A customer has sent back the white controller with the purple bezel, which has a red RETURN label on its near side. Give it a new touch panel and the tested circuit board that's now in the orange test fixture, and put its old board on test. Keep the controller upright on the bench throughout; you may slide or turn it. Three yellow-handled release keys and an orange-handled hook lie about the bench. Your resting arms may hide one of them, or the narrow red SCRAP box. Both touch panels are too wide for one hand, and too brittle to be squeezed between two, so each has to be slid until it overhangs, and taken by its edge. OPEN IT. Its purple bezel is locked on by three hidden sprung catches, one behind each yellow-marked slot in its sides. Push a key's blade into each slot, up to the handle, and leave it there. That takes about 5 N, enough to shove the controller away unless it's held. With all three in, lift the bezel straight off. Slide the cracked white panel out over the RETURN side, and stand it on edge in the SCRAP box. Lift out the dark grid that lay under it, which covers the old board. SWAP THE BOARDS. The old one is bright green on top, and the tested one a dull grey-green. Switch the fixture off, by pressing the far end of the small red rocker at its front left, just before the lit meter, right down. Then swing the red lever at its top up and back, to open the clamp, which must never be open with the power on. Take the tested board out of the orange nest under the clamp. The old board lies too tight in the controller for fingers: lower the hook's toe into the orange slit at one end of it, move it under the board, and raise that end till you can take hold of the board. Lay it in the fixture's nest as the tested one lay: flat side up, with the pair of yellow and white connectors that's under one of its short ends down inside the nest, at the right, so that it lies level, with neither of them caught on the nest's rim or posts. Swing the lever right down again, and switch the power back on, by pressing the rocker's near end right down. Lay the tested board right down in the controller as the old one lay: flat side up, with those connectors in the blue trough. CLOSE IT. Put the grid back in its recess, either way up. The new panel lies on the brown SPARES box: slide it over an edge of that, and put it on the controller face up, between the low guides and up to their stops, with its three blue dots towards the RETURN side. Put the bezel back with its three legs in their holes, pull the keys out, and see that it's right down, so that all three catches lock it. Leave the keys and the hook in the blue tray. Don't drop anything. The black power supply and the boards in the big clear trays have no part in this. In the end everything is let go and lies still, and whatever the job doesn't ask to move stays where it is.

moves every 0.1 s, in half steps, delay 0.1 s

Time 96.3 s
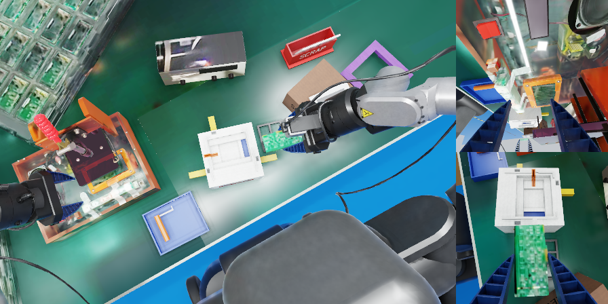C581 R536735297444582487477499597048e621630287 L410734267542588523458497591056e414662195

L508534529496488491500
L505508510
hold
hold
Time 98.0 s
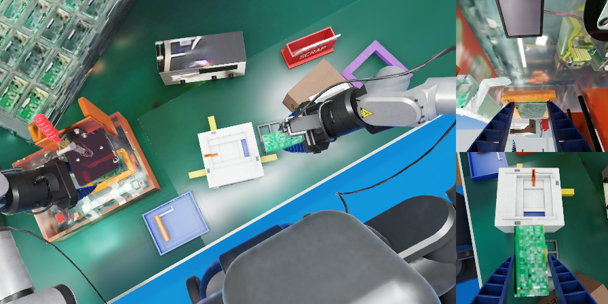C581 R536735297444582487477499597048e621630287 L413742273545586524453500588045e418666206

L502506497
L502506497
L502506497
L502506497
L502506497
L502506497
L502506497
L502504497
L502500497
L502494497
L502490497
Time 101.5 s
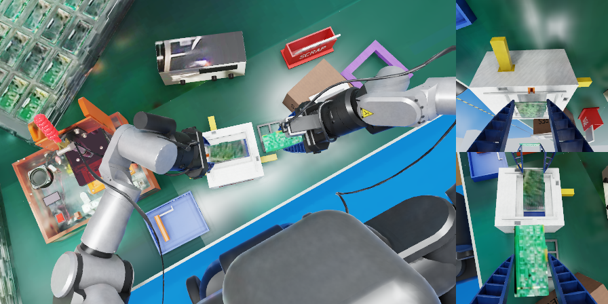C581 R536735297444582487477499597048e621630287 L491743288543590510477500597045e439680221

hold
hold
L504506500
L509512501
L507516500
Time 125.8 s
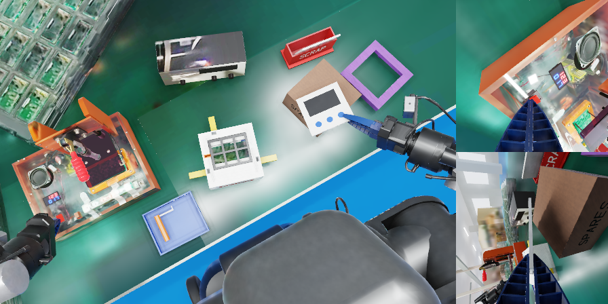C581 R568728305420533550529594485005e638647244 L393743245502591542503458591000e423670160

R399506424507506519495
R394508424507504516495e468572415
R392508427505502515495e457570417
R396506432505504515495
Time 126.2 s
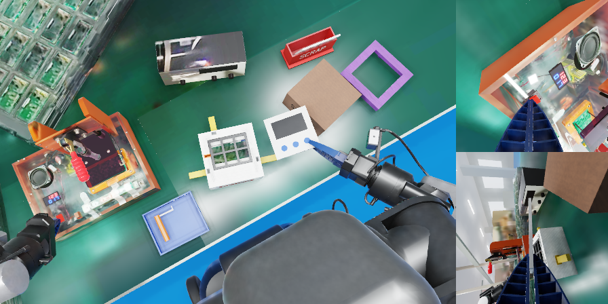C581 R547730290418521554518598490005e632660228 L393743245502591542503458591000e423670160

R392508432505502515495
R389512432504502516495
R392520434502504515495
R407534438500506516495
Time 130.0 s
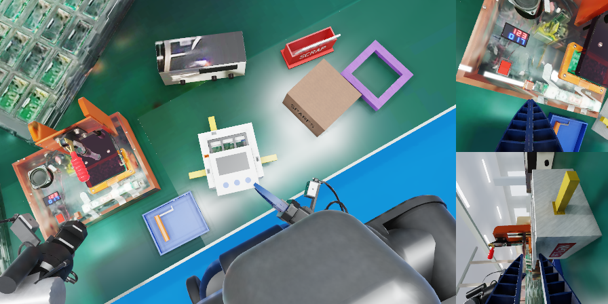C581 R520745267421500561499600499023e607684217 L414736244496588547572470562000e425663148

R556490489504466479500 L617504501514572534500
R576474509506434459500 L616504505517570534500
R596460535516424458506 L621506509518570532500
R594464541522424464506 L619508509520568533500e509502494
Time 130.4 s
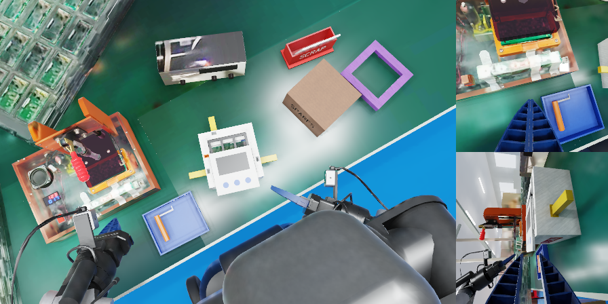C581 R534741267406517529519598507025e624671232 L437737246501581558599490512000e429663143

R598476555527428467506 L618506514520568533500e502508504
R599480560530430469500 L618508514519570535500
R602490567534434471505 L615504523520570536500
R601494576537438474500 L612506524520570536500
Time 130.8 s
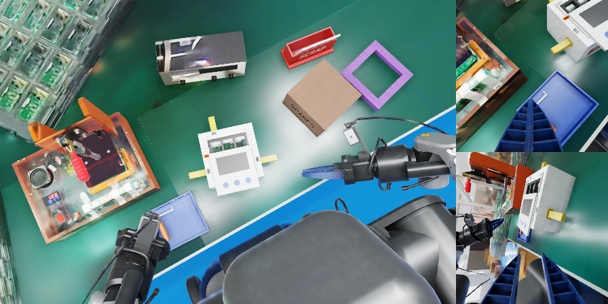C581 R555737278408536485527587540032e632654261 L461739249512574566590519461000e430666145

R600500582540440473505 L608504526520572536500
R597500587542440474500 L605508524519572538500
R593500590543442475505 L603508528520572536500
R589502592544444473500 L603510528519572538500e469528596
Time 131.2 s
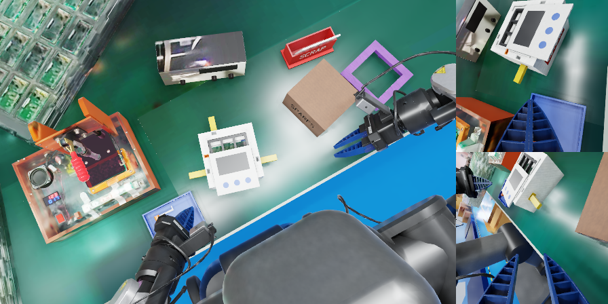C581 R576737293430560461515566574037e627646276 L483740254529570565549548427000e428673157

R585506592547444473500 L598510527519574538500e467522616
R583508591549444474500 L598510527519578538500
R581512587548442471500 L587510523515572533500
R578516587549442469500 L579510520514566527500
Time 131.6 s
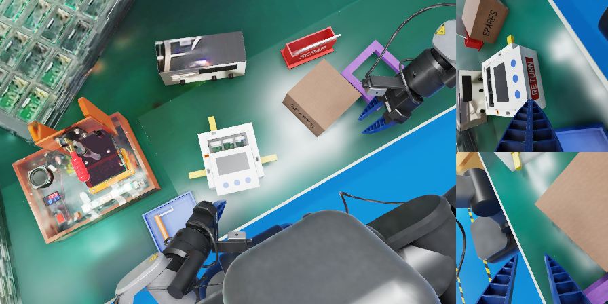C581 R595740311463586463489535593039e623641283 L503743258543572555491564423000e423677178

R571520583548442471500 L541514513508538514500
R573526580548442468500 L510516506502510504500e495492539
R570534573546440467500 L500512500e495492520
R568538569546440467500
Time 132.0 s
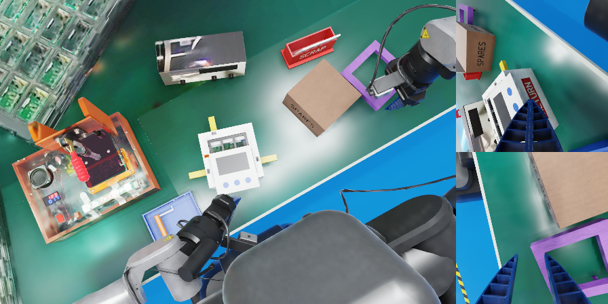C581 R611746330497599490453508588039e623636284 L508746260547573550475565428000e422677190

R554538549537450474500
R544536532527460479500
R523522512512480488500
R503510495
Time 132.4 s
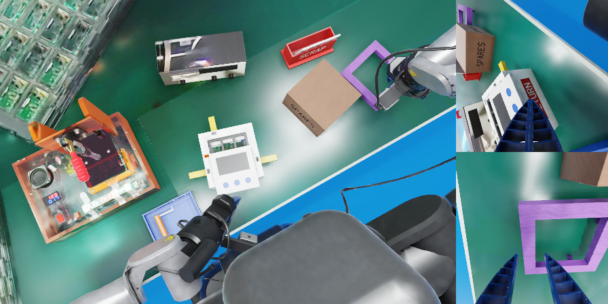C581 R620752338513598512430500572039e624635283 L508746260547573550475565428000e422676191

hold
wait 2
R502518501 L500498507
R502538501 L501498514
R502536501 L498498518
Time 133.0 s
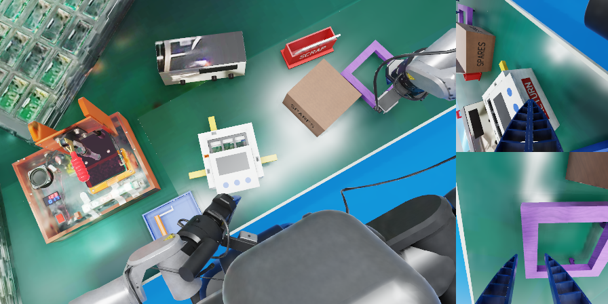C581 R620756338513598512430500572039e624638283 L508746261547573550475565428000e422676192

R502524501 L497496520
R501514503502500501491 L494498525
R502510501502500501491 L494498529
R503506499501500498464 L492500533e497484536
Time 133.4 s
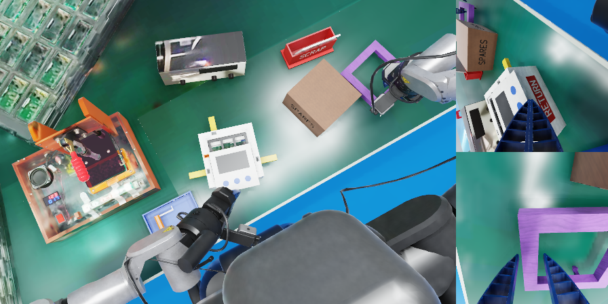C581 R620760338512599513430499572031e623642283 L507745266547573550475565428000e422675197

R504502498501500498468 L492500533e497484536
R501502498500500500479 L491500530
R501502498499500502478 L492500528
R501502498500500500478 L494502522
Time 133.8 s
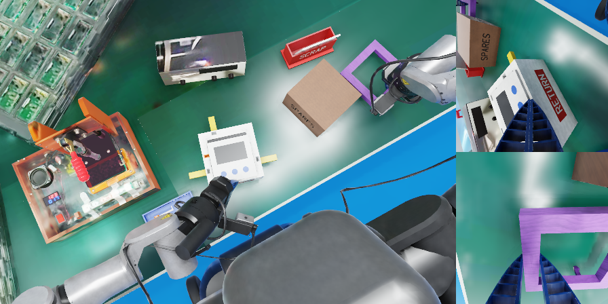C581 R620760338512598513430499572022e623642283 L506745272547573550475565428000e421673202

L495504516
L498504508
L497504505
L500498493
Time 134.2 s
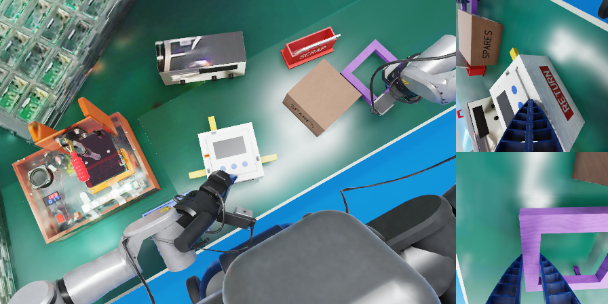C581 R620760339513598513430499572022e623642283 L506745275547573550475565429000e421672203

L500492484
L523466451
L541444425
L534462448e499504486
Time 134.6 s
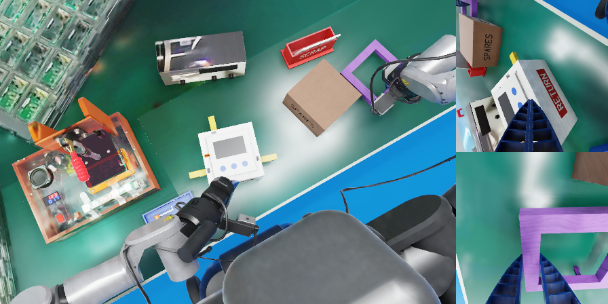C581 R620760339513598513430499572022e623642283 L509739266546573550474565429000e421672201

L512488484e498496503
L498500499
hold
hold
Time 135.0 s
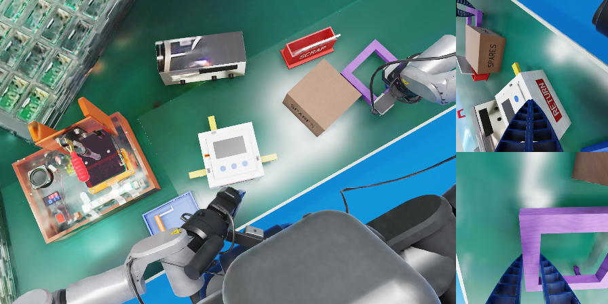C581 R620760339513598513430499572022e623640283 L511738264547573550475565428000e421673202

R499476497 L508488502482486491514
R499452497 L516478505465472484506
R513408524491504499490 L523460524455456477505
R523380547484508500490 L522456530446442477500
R502362562487510502490 L517452541449432480507
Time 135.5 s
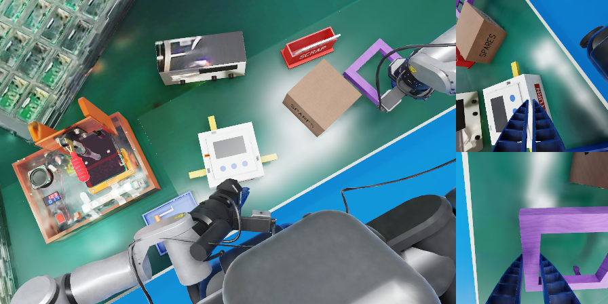C581 R622745340513599503432507573022e623634285 L514732266544582538511537408007e426674210

R478364548484508504490 L511454544453428485505
R437380522486502508490 L501458545461426488508
R408396505490500508490 L493464545464422490506
R388426481492490509490 L483474539467418492508
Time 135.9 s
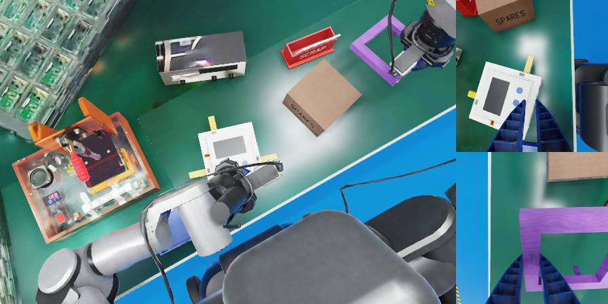C581 R612721342511599490434515574022e620628289 L514725275532590531564504424016e436676222

R374446472495486511490 L478478536472416492505e538494542
R371470461498480511490 L469488528476416493507e522488532
R370484460504476509490 L460496523478416494506
R373500455506470509490 L455508512479416492508
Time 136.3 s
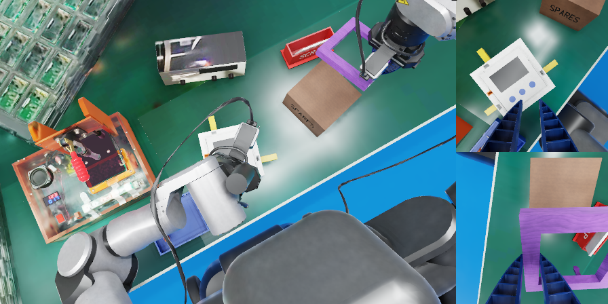C581 R587714334506599489425511566022e618627290 L507722281517594529597489479026e442677228

R369508453508466510490 L453514504480414490506e503500502
R373518451509462508490 L451524496478414489505e490498496
R374526449511456509490e467522527 L445528494480416490500
R378532442512454507490e459524529 L446538486481416489500
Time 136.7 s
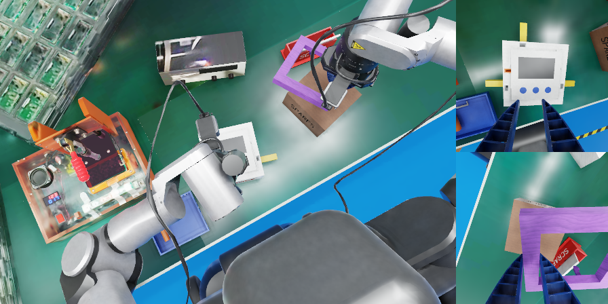C581 R561719325501600497410502544022e613632294 L496726281507597523588483545033e444678227

R385534439514452504490 L448542482481416489500
R388536429512450503490 L451548480480414487500e485510475
R393536423513450501490 L453550481481414486500e480504476
R397536416513452501490 L453554485480416490500
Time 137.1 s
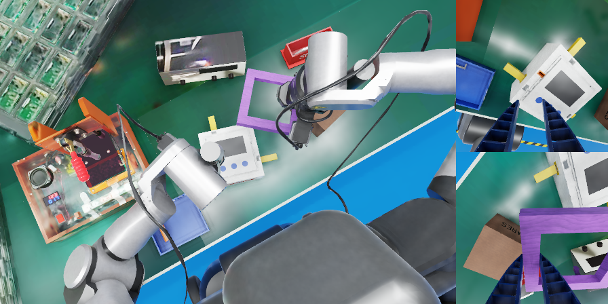C581 R539726312500600509401499511022e601641300 L485736278505599513540486590033e444683221

R399536408512452500490e403542528 L462556486480414490500
R410530413510456499490e397528524 L473552491481420493500
R421524422511460497490 L480548495482428496500e506498506
R457522455505478499490 L492538498489460498500e489486510
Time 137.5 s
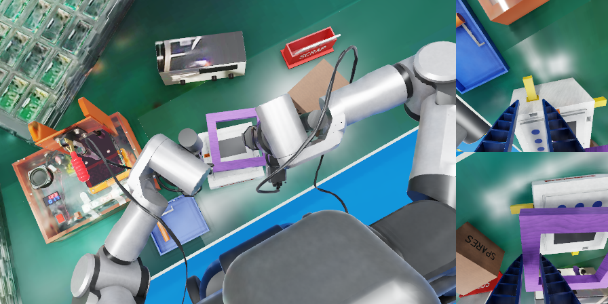C581 R520733295496598517402500480022e585649304 L479747276505600502480499598033e445685219

R487522483500494500490 L493530500497494501500
R501514505e489482507 L500516500
R500506500e489478507 L499506497
R499496509
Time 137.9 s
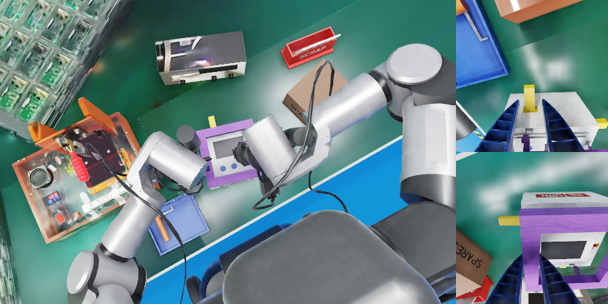C581 R518736292496598517403500477022e579651304 L478750277505600502477500597033e444684219

R500498507
R501498505
R501498505
R500498504
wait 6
R500504500
R502508497501500503490
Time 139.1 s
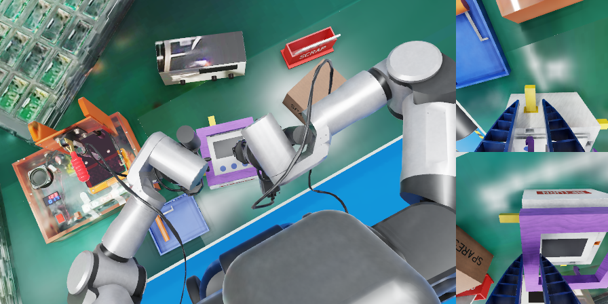C581 R518736293496598517403500477022e578649305 L479750277505600501477500597033e444684219

R502512497
R506514494e486474508
R502516497e479468511
R503512507
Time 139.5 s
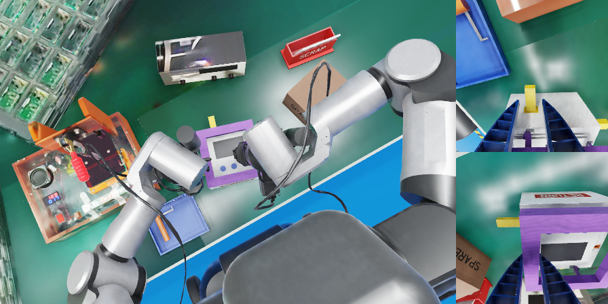C581 R518739292494598517403498477022e578648305 L479750277505600501477500597033e444684219

R502512504
R501514498
R502516497e484486504
R501514498e480480506
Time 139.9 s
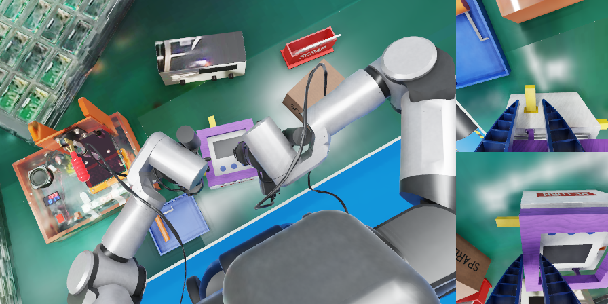C581 R518741292494598517402498478022e576646306 L479750277505600501477500597033e444684219

R502510501
R501514498
R501512498
R501510498e486490503
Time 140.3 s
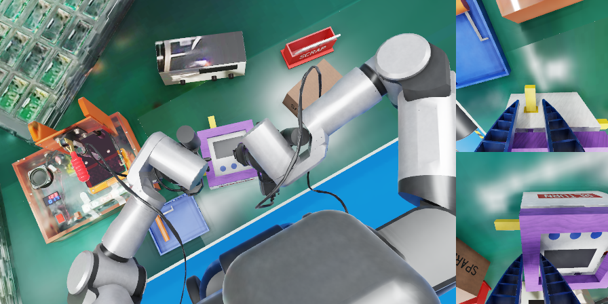C581 R518743293495598518403499477022e574644306 L479750277505600501477500597033e444684219

R501510498e484488504
R500506500
R501508498
R501506498
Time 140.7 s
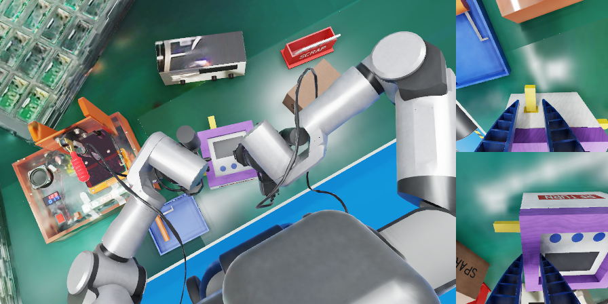C581 R518744292495598518403499477022e573643307 L479750277505600501477500597033e444684219

R500500500
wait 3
L503508499
L503516499
L503520499
R500502500 L503520499e490490505
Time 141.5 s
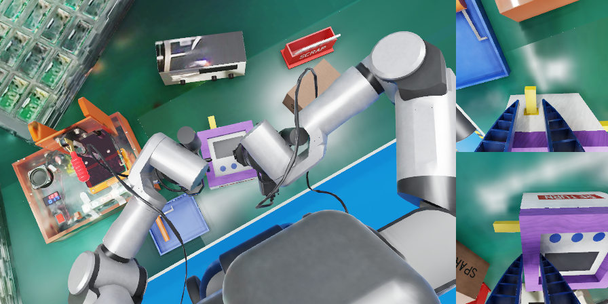C581 R518744292495598518403499477022e572643307 L479753276505600501477500597033e444684219

L503512499e485484509
Re492490502 L495508501
R500504500e490490501 L498510503
L499512502
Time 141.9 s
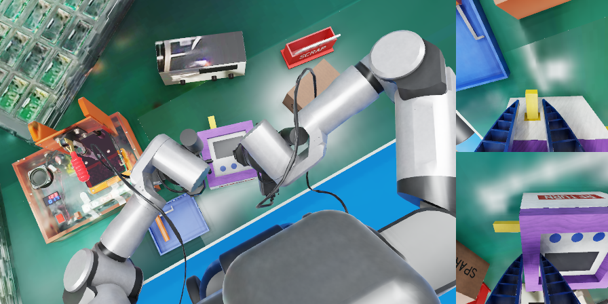C581 R518744292495598517403499477022e572642307 L479755276505600501477500597033e443683220

R500504500 L499510502500500500491
R500500500 L500500500500500500491
L500500500500500500495
hold
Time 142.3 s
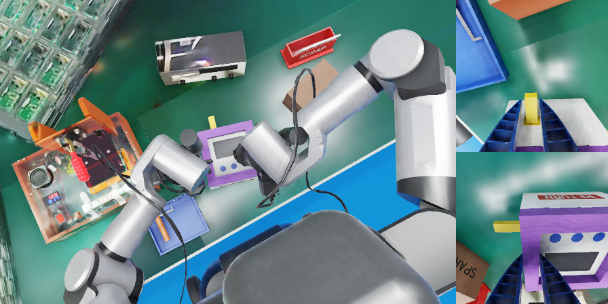C581 R518744292495598518403499477022e571642307 L479756276505600501477500597025e443683220

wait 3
L499502502
L499506502
L500504500500500500475
L500502500500500500475
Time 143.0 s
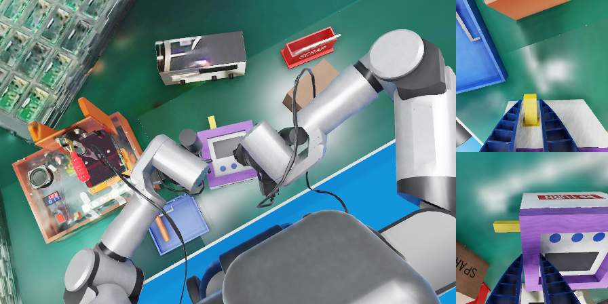C581 R518744292495598518403499477022e571641307 L479757276506600501477500597016e443683220

L500500500500500500484
L500500500500500500485
L500500500500500500485
L500500500499500502490
L500498500500500504490
L496498500
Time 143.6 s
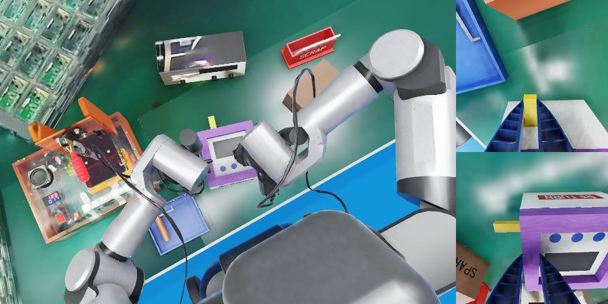C581 R518744292495598518403499477022e571641307 L479757276505600501477500597016e443683220

L491498499e487488506
L489500498e484486504
L489498498
L489498498
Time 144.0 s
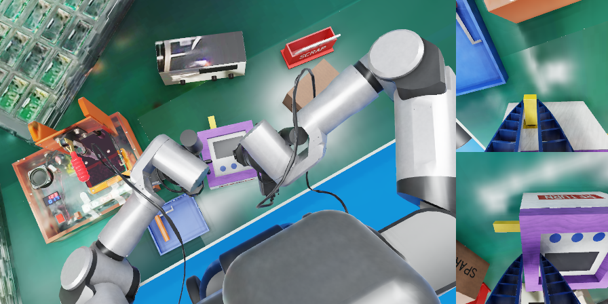C581 R518744292495598518403499477022e571641307 L478757276504600501477500597016e441682220

L488498497
L489498498
L489500498
L489500498
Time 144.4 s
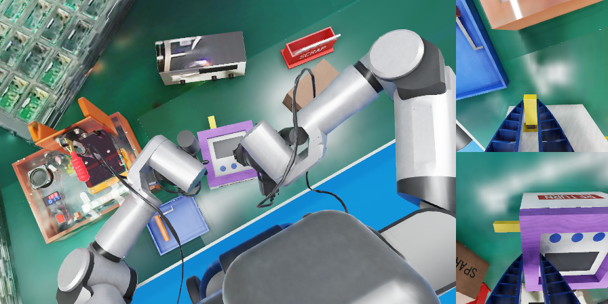C581 R518744292495598518403499477022e571641307 L476757276504600501477500597016e440682220

L490498496
L489498498
L492500498e489490503
Le491490504
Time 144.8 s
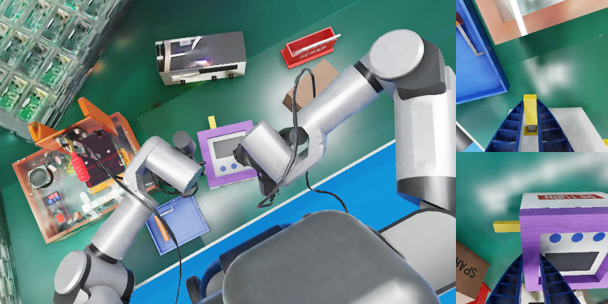C581 R518744292495598518403499477022e571641307 L474757275504600501477500597016e439681219

hold
hold
hold
L482498496
L463498491
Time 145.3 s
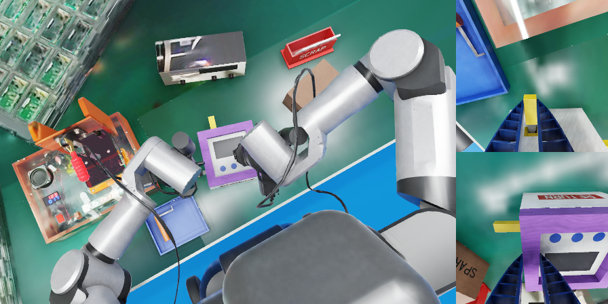C581 R518744292495598518403499477022e571641307 L473757275503600501478500597016e436680216

L457504436501484498490
L463508381501468498490
L466512364499468497490
L470508376499472497490
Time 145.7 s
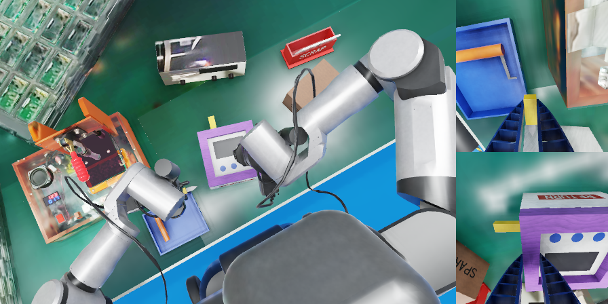C581 R518744292495598518403499477022e571641307 L464758256504600502461499592016e429681202

L483528431499484497490
L496548479
L502534501
L501516498e512512496
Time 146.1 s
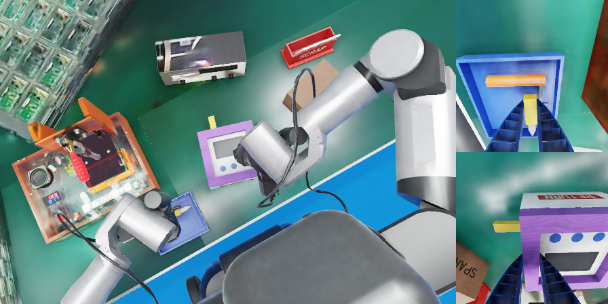C581 R518744292495598518403499477022e571641307 L462764247505600502454500589016e426681191

L502506501e508510495
hold
hold
hold
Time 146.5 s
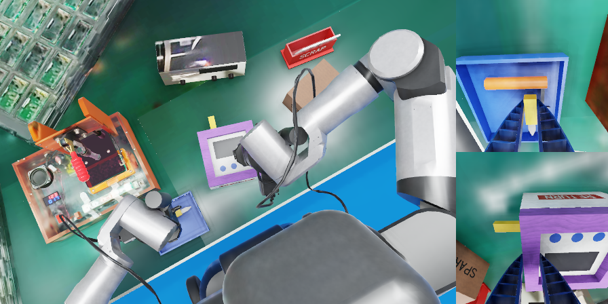C581 R518744292495598518403499477022e571641307 L462765247505600502454500589016e427683190

hold
R500500500500500500516 L500500500500500500514
R500500500500500500516 L500500500500500500506
R500500500500500500513
hold
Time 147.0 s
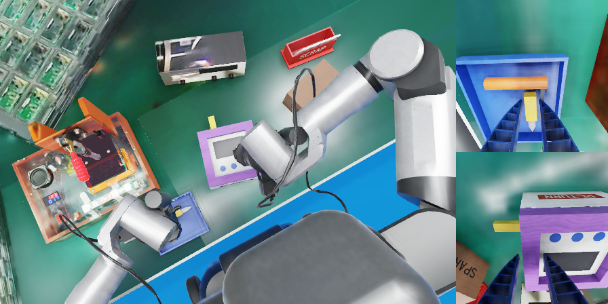C581 R518744293495598518403499477036e572641307 L462765247505600502454500589022e427682190

R501476498 L500474500
R501456498 L500448500
R449454537498492499500 L498440529501538510500
R403464570495484497500 L497446552500578519500
